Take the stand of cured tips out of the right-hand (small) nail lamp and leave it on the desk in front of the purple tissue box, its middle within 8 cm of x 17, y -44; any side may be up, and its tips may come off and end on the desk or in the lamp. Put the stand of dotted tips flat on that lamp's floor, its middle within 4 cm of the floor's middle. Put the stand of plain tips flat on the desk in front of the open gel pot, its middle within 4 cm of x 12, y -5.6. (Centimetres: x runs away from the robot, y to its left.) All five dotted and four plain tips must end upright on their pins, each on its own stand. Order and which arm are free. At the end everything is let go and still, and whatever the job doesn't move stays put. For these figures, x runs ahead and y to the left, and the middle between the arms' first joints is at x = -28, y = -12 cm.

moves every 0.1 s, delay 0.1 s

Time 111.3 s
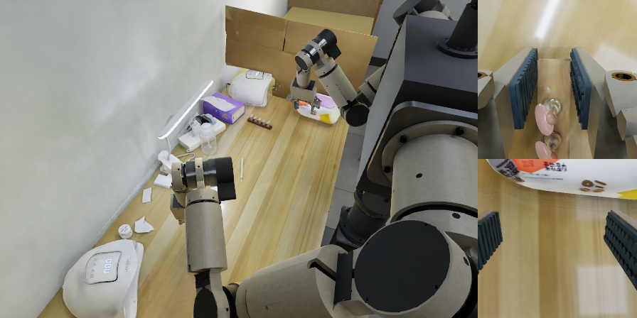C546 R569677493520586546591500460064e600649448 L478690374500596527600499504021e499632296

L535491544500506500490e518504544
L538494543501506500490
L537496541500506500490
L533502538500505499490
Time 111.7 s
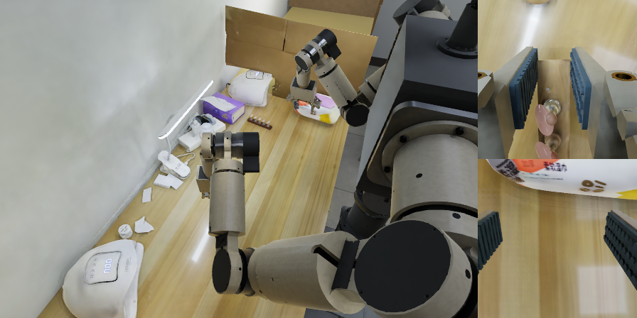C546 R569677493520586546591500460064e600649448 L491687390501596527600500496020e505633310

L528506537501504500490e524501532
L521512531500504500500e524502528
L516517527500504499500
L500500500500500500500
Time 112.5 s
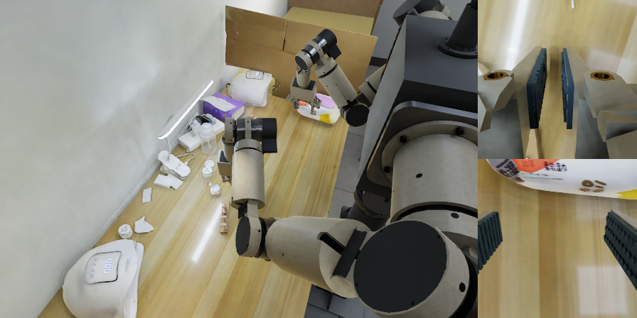C546 R569677493520586546591500460064e600649448 L503692407504596527599499489010e514631325

hold
L501494495500499500515
L502487489500498500515
L496478481500496500526
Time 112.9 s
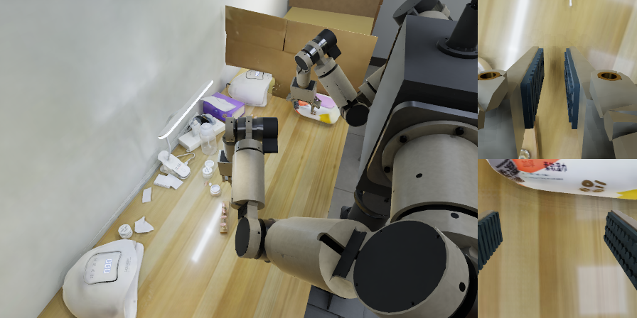C546 R569677493520586546591500460064e600649448 L503689404503596527599499490022e513632323

L490471475500495500517
L485474477500495501515
L481481479500495501507
L485487484500496500500
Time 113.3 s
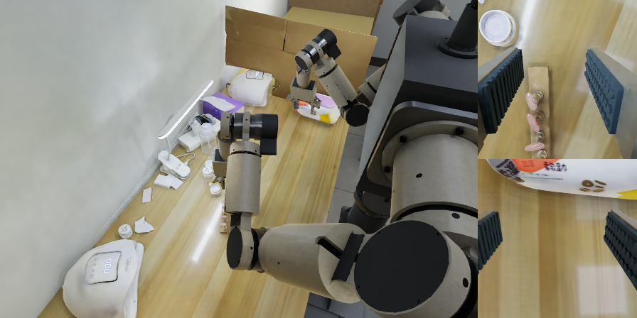C546 R569677493520586546591500460064e600649448 L497678394501596527600500498043e509632318

L490492490e498500497
L495496495
hold
hold
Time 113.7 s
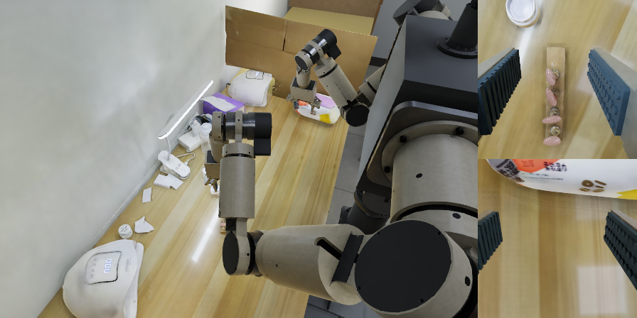C546 R569677493520586546591500460063e600649448 L495676391500596527600500499043e508632316

hold
L500507500
L500515500
L500526500500501500500
L500534501500502500500
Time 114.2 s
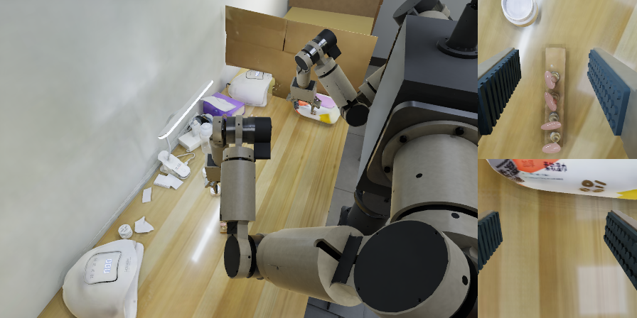C546 R569677493520586546591500460064e600649448 L495683392500596527600500499043e509634315

L501532503
L501529506
L500521505
L500513502
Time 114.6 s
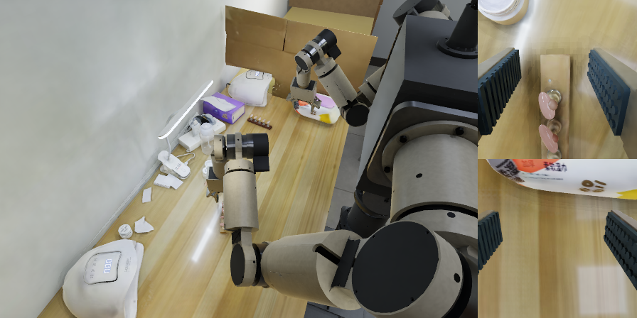C546 R569677493520586546591500460063e600649448 L494695393501596527600500498043e512638314

L501507501e507504504
Le506502504
hold
hold
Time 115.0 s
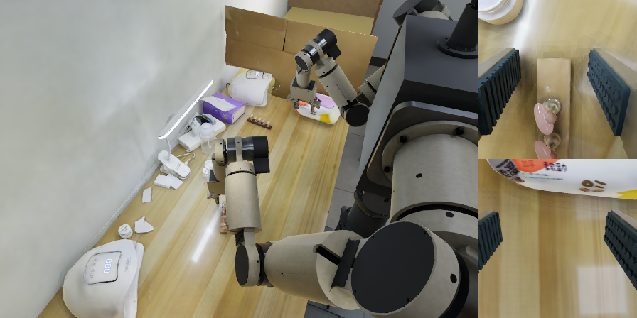C546 R569677493520586546591500460064e600649448 L495697394501596527600500497043e513639315

hold
L500500500500500500466
L500500500500500500466
L500500500500500500476
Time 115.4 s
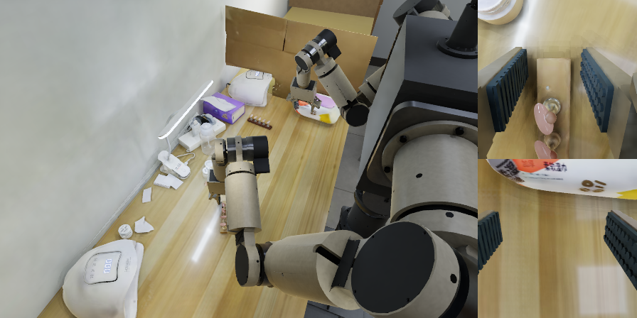C546 R569677493520586546591500460063e600649448 L495697394501596527600500497021e513639315

L500500500500500500490
L500500500500500500490
L500500500500500500490
L503492500
L507485500499501500490
L512481514500503500490
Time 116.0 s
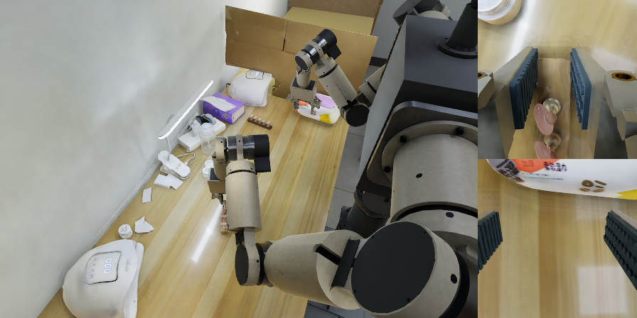C546 R569677493520586546591500460063e600649448 L496694393501597526600500497021e514638317

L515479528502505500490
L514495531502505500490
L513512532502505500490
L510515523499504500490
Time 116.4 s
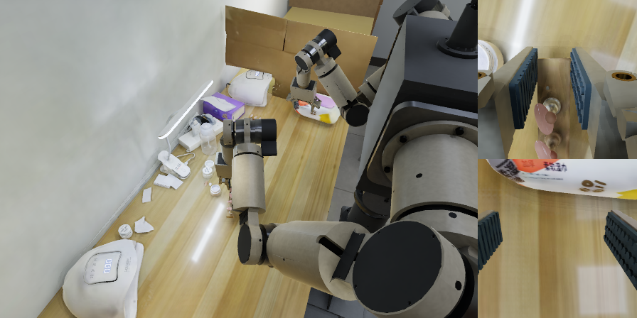C546 R569677493520586546591500460064e600649448 L502691405503596528600500490019e515634323

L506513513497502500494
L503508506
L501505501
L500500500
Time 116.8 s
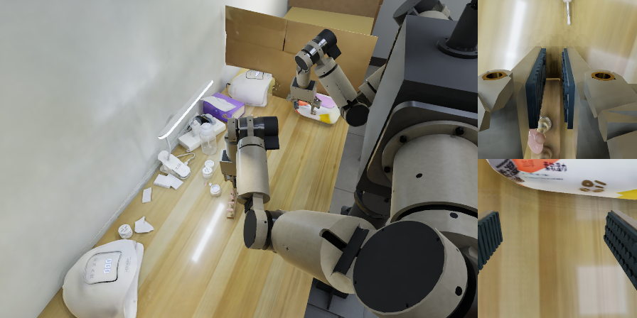C546 R569677493520586546591500460063e600649448 L504696410504596526599499488010e517631329

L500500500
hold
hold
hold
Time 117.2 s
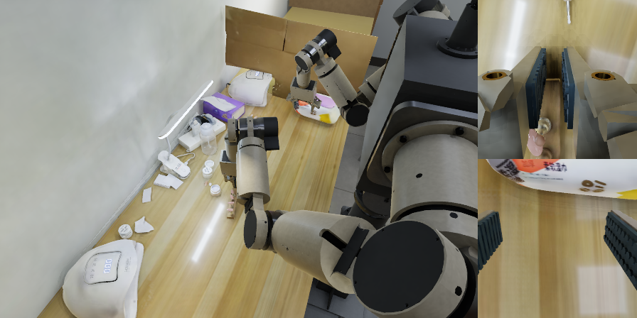C546 R569677493520586546591500460063e600649448 L504696410504596526599499488010e517630329

hold
L500493500
L500487500
L500477499
L499470496
L498472493500500500514
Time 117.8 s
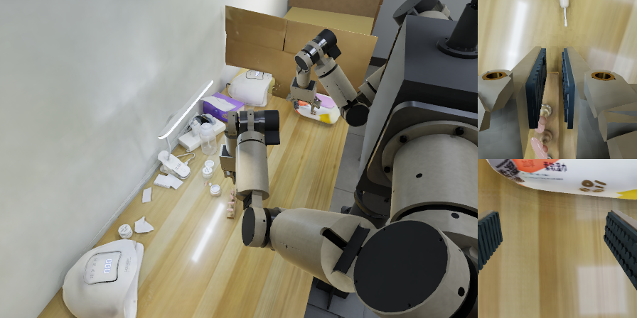C546 R569677493520586546591500460063e600649448 L504687409504596526599499487010e516629329

L498476491500500500514
L499483493501500500525
L499489495501499500517
L499495496500499500511e493496496
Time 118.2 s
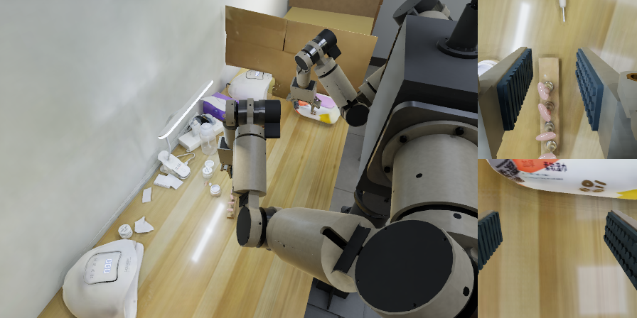C546 R569677493520586546591500460063e600649448 L504679406504596527599499488037e514627328

Le494496497
hold
hold
hold
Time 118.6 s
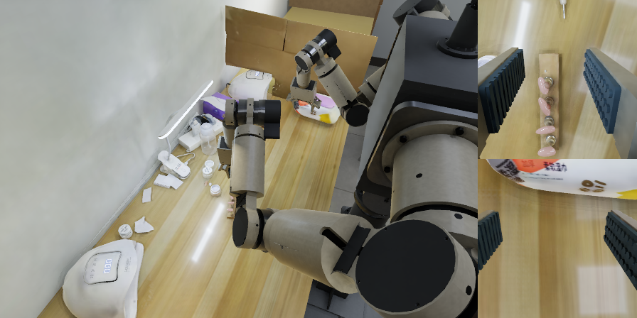C546 R569677493520586546591500460063e600649448 L503679405504596526599499488039e512627327

hold
hold
hold
hold
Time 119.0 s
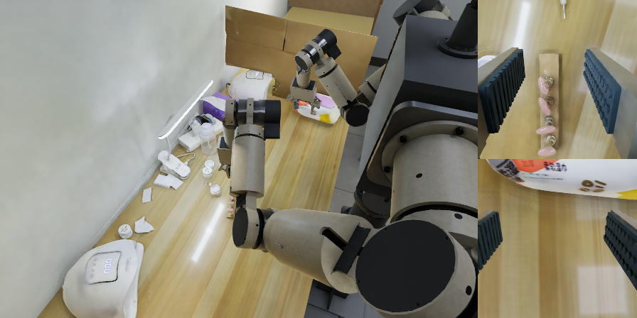C546 R569677493520586546591500460063e600649448 L504679405504596526599499488039e512627327

hold
hold
hold
hold
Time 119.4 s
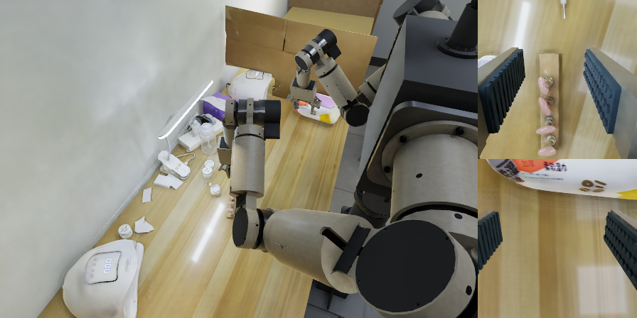C546 R569677493520586546591500460063e600649448 L504679405504596526599499488039e512627327

hold
hold
hold
hold
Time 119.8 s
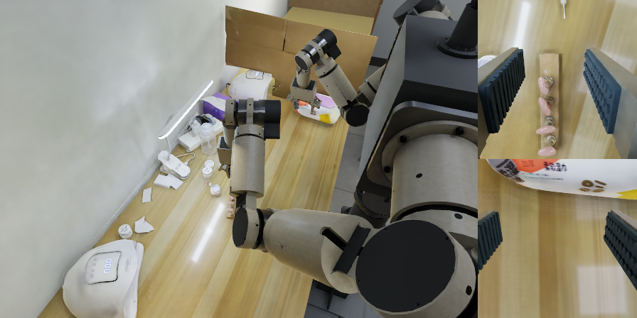C546 R569677493520586546591500460063e600649448 L504679405504596526599499488039e512627327

done
